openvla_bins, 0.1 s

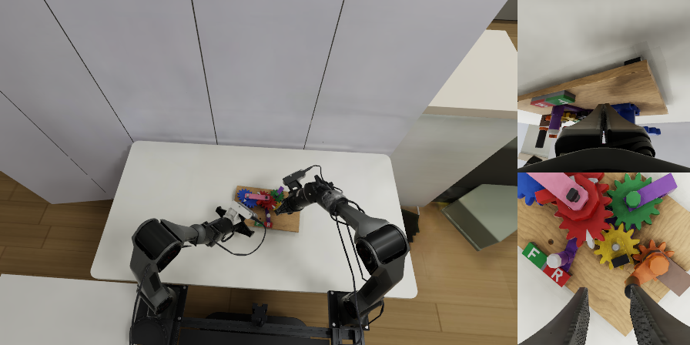R 104 121 1050, -30 31 90, 83 -38 40, 30. L -54 165 1101, 46 -12 88, -79 -52 34, 0. Camera 1091, 1 -49 -87

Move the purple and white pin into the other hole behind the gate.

124 131 127 134 123 139 77 127 127 128 120 127 116 0
